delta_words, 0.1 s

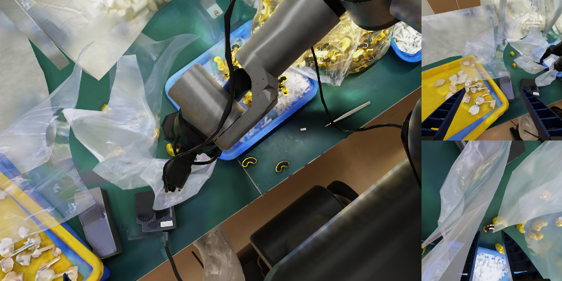R -51 857 169, -20 98 -2, -90 -18 41, 40. L -267 654 -99, -22 57 79, 96 -2 28, 102. Camera 895, 0 98 20, 100 0 0

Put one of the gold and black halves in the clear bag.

R left 1 up 16 away 2 tipaway 0 close 8
